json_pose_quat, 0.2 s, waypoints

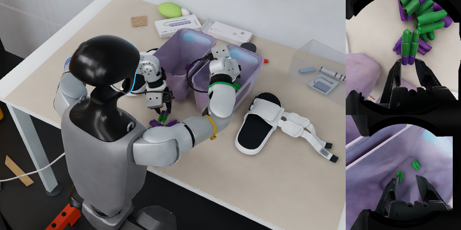R 445 -84 115, 55 31 -78, 68 -71 20, 40. L 273 32 47, -4 -32 -95, -48 84 -26, 29. Camera -405 -450 929, 57 37 -74, 55 -83 0
{"right": {"position": [0.445, -0.084, 0.115], "rotation": [0.030, -0.861, -0.382, -0.334], "gripper": 0.040}, "left": {"position": [0.273, 0.032, 0.047], "rotation": [0.057, 0.243, -0.956, 0.151], "gripper": 0.029}}

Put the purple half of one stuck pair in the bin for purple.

{"right": {"position": [0.387, -0.063, 0.165], "rotation": [0.143, -0.777, -0.486, -0.374]}, "left": {"position": [0.271, 0.039, 0.060], "rotation": [0.104, 0.333, -0.915, 0.201], "gripper": 0.000}}
